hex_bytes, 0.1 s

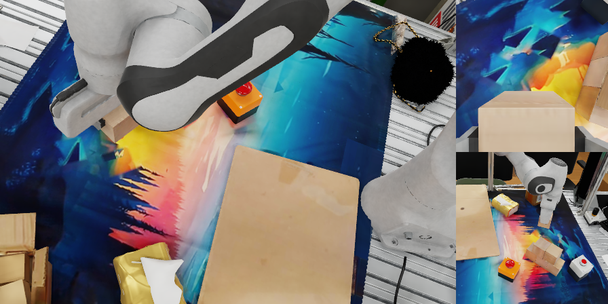R -96 587 382, -2 100 3, 67 -1 74, 58. Camera 737, 15 87 47, 98 -17 0

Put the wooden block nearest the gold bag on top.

80080080080D7FE800C73
